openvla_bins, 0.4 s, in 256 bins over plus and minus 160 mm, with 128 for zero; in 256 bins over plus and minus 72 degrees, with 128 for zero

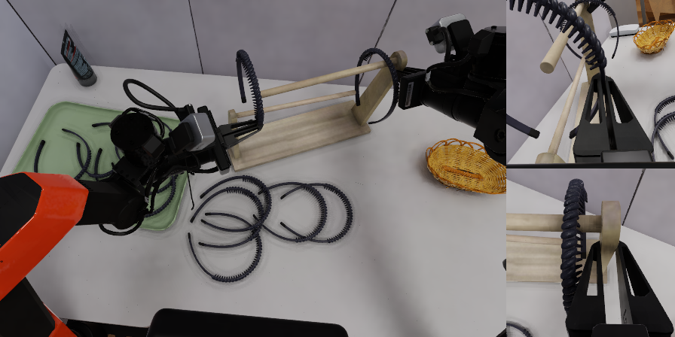R 261 -168 578, -27 -51 82, 95 -28 14, 11. L 6 -70 536, 93 -35 13, 36 92 -12, 2. Camera 657, 0 -45 -89

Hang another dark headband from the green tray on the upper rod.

128 128 128 128 128 128 0 177 128 145 113 132 125 0
